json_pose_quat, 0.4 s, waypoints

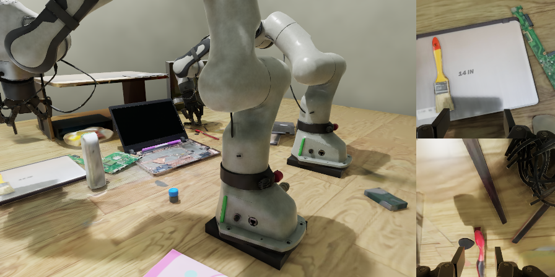R 624 -291 53, -41 8 -91, -21 -98 1, 39. L 614 501 207, 29 -10 -95, -33 -95 0, 65. Camera -290 772 437, 58 -74 -32, -79 -62 0
{"right": {"position": [0.624, -0.291, 0.053], "rotation": [0.017, -0.971, 0.105, 0.213], "gripper": 0.039}, "left": {"position": [0.614, 0.501, 0.207], "rotation": [0.025, 0.975, -0.163, 0.152], "gripper": 0.065}}

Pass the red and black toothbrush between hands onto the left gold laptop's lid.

{"right": {"position": [0.545, -0.271, 0.063], "rotation": [0.023, -0.970, 0.110, 0.215], "gripper": 0.044}}
